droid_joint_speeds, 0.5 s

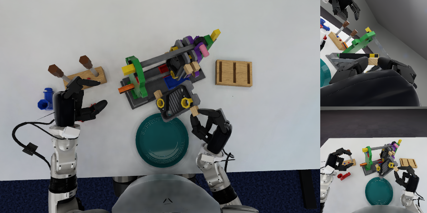R joints 24 -20 23 -25 -22 -10 -53, 244 -94 157, 70 70 13, 42 -56 72, 18, tips -12 68 124, -12 95 121, -48 41 56. L joints 9 34 6 -22 -2 0 4, 296 163 188, 45 -84 -30, 75 16 65, 45, tips 11 50 125, 12 103 133, 47 35 55. Camera 155 15 692, 20 -1 -98, -3 -100 1

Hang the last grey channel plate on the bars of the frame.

[-0.01, 0.01, 0.00, 0.01, 0.00, 0.01, 0.01, 1.00, 0.000, 0.000, 0.000, 0.000, 0.000, 0.000, 0.000, 0.000, 0.000, 0.00, 0.00, 0.00, 0.00, 0.00, 0.00, 0.00, 0.47, 0.000, 0.000, 0.000, 0.000, 0.000, 0.000, 0.000, 0.000, 0.000]
